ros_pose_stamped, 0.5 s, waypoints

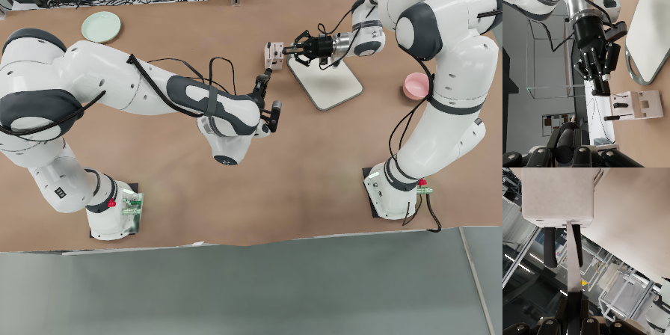R 499 -173 183, 5 99 -13, -82 -4 -58, 16. L 314 -73 277, 90 -42 -16, -15 6 -99, 16. Camera -286 18 1078, 33 -2 -94, -7 -100 0
right_pose: {position: {x: 0.4989, y: -0.1731, z: 0.1826}, orientation: {x: -0.659, y: 0.358, z: 0.288, w: 0.595}}
right_gripper: {position: 0.0162}
left_pose: {position: {x: 0.3140, y: -0.0733, z: 0.2772}, orientation: {x: -0.410, y: 0.641, z: -0.547, w: 0.348}}
left_gripper: {position: 0.0156}

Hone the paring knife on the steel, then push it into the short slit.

right_pose: {position: {x: 0.5217, y: -0.1731, z: 0.1503}, orientation: {x: -0.654, y: 0.371, z: 0.295, w: 0.589}}
right_gripper: {position: 0.0001}
left_pose: {position: {x: 0.3140, y: -0.0732, z: 0.2774}, orientation: {x: -0.410, y: 0.641, z: -0.547, w: 0.348}}
left_gripper: {position: 0.0000}
